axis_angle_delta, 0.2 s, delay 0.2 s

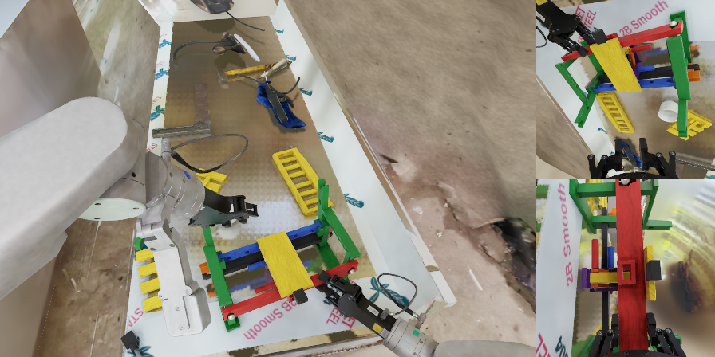R 398 -82 79, 74 67 0, 1 -1 100, 33. L 441 79 265, 35 -39 -85, 15 92 -36, 21. Camera 121 71 694, 68 -10 -73, -15 -99 0

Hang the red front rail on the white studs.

right position: 0.1 0.0 -0.7; rotation: -0.10 -0.74 -0.66 0.1; gripper: 0.0
left position: 0.0 0.0 0.0; rotation: 0.77 0.61 0.19 0.1; gripper: 2.2
